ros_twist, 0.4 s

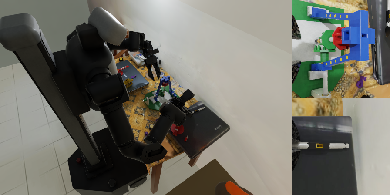R 508 -235 56, 71 -1 -71, -1 -100 0, 12. L 424 99 128, 1 -63 -78, -100 -2 0, 33. Camera -62 -707 959, 30 60 -74, 89 -45 0

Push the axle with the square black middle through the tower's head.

right_twist: {linear: {x: -0.001, y: 0.001, z: 0.116}, angular: {x: 0.00, y: 0.00, z: 0.01}}
right_gripper: {position: 0.000}
left_twist: {linear: {x: 0.000, y: 0.000, z: 0.000}, angular: {x: 0.00, y: 0.00, z: 0.00}}
left_gripper: {position: 0.033}
